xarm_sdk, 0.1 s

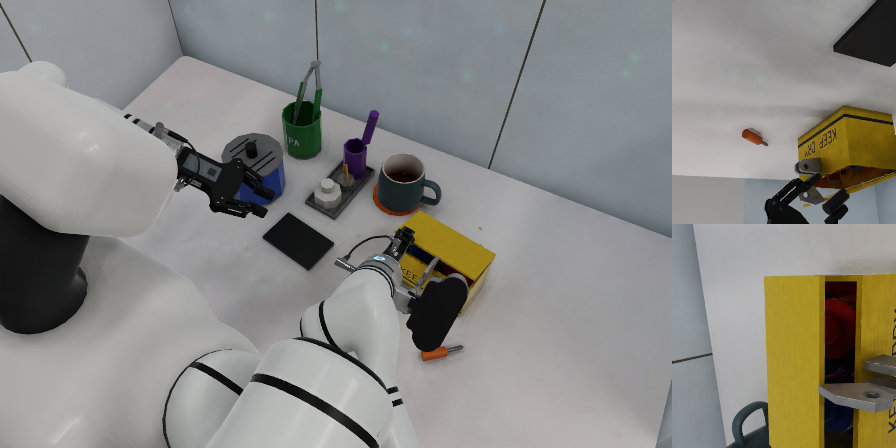R 390 -139 123, 74 11 -66, -67 9 -73, 46. L 318 57 199, 24 -88 -41, 97 26 0, 27. Camera -61 -293 835, 51 30 -81, 51 -86 0
right.set_servo_cartesian([390.2, -139.3, 123.5, -132.1, 8.3, -88.7])
right.set_gripper_position(630)
left.set_servo_cartesian([317.7, 56.6, 199.2, 179.5, 66.0, 104.5])
left.set_gripper_position(370)

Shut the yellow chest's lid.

right.set_servo_cartesian([384.9, -140.2, 107.9, -129.3, 7.6, -88.3])
right.set_gripper_position(626)
left.set_servo_cartesian([318.0, 56.7, 199.4, 179.4, 66.0, 104.5])
left.set_gripper_position(355)
